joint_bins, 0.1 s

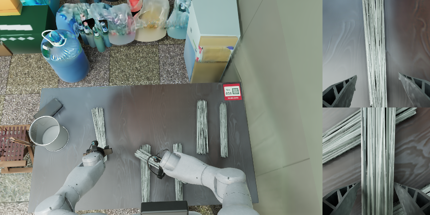R joints -60 -76 0 -56 44 40 -3, 284 -13 52, 10 14 -99, 85 -53 1, 48. L joints 75 -50 -30 -61 -78 9 22, 385 316 81, 49 8 -87, 16 -99 0, 60. Camera 65 9 1571, 34 -1 -94, -4 -100 0

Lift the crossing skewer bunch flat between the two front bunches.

122 128 138 126 135 129 116 14 128 128 128 128 128 128 128 188
